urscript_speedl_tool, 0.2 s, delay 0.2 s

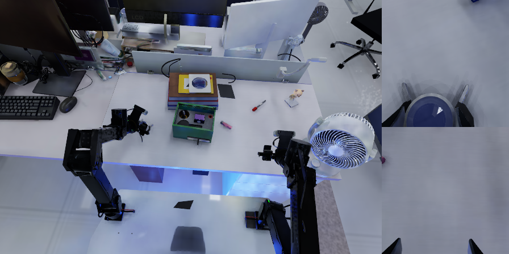R 360 773 369, 6 71 70, 100 0 -8, 54. L -224 901 564, 35 71 61, 87 1 -50, 43. Camera 932, 2 85 52, 100 -2 0

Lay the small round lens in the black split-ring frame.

speedl(in_tool([0.000, 0.000, 0.000, 0.00, 0.00, 0.00]), a=5) # right
rq_move(99) # right
speedl(in_tool([-0.013, 0.000, 0.009, -0.01, -0.04, -0.01]), a=5) # left
rq_move(163) # left
